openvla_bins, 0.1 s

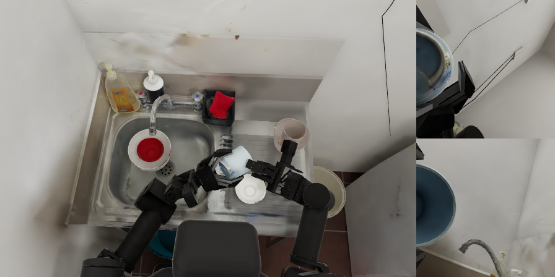R 90 65 1034, -87 -40 -29, -30 -4 95, 99. L 87 77 1029, 91 -38 -17, 42 87 26, 79. Camera 1332, 1 -39 -92

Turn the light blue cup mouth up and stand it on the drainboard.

128 128 128 128 128 128 135 128 128 128 128 128 128 91
